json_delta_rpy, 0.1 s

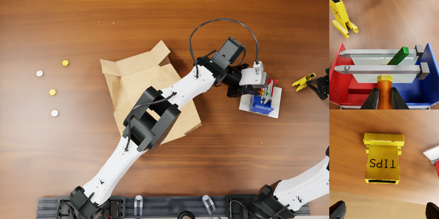R 378 -451 107, 50 29 -82, -51 86 -1, 78. L 355 -267 56, -22 -84 -50, -96 26 -1, 14. Camera 29 37 896, 30 -1 -95, -1 -100 0

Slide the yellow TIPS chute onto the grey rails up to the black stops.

{"right": {"position": {"x": 0.1, "y": -0.4, "z": -0.5}, "rotation": {"roll": 0.2, "pitch": -0.2, "yaw": -0.1}}, "left": {"grip": 0.13}}
